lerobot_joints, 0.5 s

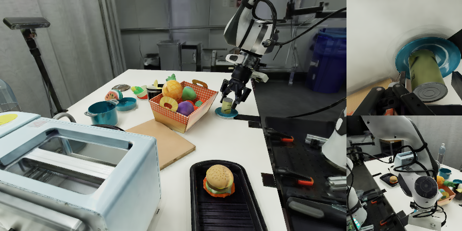R joints -25 9 -12 -149 61 147 -135, 368 -216 44, 32 31 -90, -69 73 0, 66. Camera 386 580 431, 24 -84 -49, -97 -26 -4
{"j1.pos": -25.5, "j2.pos": 8.7, "j3.pos": -12.0, "j4.pos": -148.5, "j5.pos": 60.8, "j6.pos": 147.0, "j7.pos": -135.4, "grip.pos": 75}

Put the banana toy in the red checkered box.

{"j1.pos": -25.5, "j2.pos": 8.4, "j3.pos": -12.2, "j4.pos": -148.4, "j5.pos": 60.8, "j6.pos": 146.1, "j7.pos": -135.4, "grip.pos": 75}
